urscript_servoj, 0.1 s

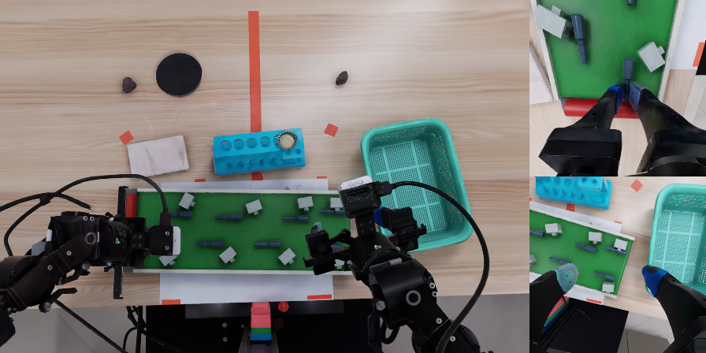R joints -15 37 -24 128 21 -24 -67, 207 -129 145, 46 12 -88, 24 -97 0, 78. L joints -29 -60 74 90 -17 -40 25, 189 188 50, -1 -25 -97, -100 3 0, 7. Camera 159 3 856, 16 -2 -99, -3 -100 1
servoj([-0.2614, 0.6517, -0.4217, 2.2327, 0.3684, -0.4204, -1.1723]) # right
rq_move(37) # right
servoj([-0.5015, -1.0471, 1.2872, 1.5794, -0.2999, -0.6981, 0.4327]) # left
rq_move(235) # left

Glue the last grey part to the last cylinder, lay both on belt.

rq_move(36) # right
servoj([-0.4903, -1.0341, 1.2945, 1.5576, -0.2813, -0.6842, 0.4150]) # left
rq_move(255) # left
